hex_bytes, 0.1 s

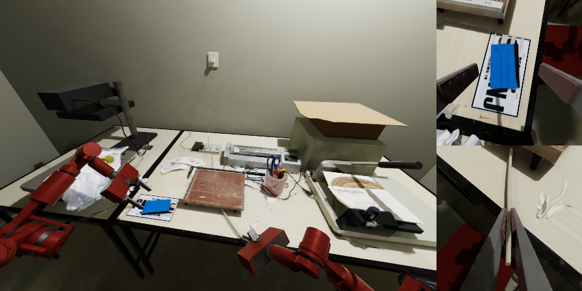R 104 654 315, -35 75 57, 84 -1 54, 5. L -350 582 465, 52 85 3, 6 0 -100, 94. Base. Camera 679, 0 53 85, 100 0 0

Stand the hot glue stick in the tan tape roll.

7DD8307DC86980178FFFF800800800800800800000800800800
